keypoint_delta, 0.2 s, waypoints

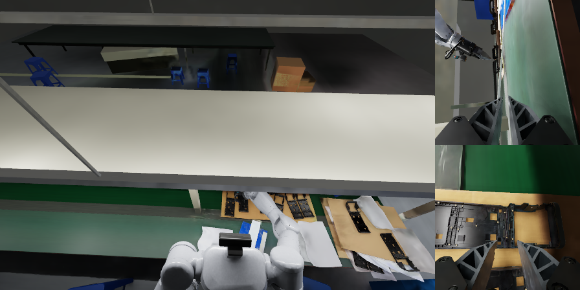R 145 1277 539, -44 88 19, 15 -14 98, 24. L -66 1302 186, 44 15 89, -7 99 -13, 6. Camera 1340, 0 76 65, 100 0 0

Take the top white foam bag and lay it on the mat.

R500500500499500496500499504 L500501501501493501500505499
